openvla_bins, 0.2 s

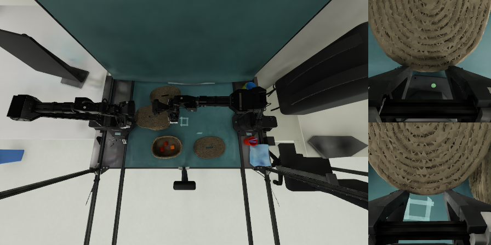R -85 -51 693, -25 24 94, -10 -97 23, 46. L -321 -31 666, 27 17 95, 10 97 -20, 45. Camera 786, 1 -21 -98

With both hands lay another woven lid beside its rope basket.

138 128 128 128 129 129 170 139 128 128 128 127 128 171
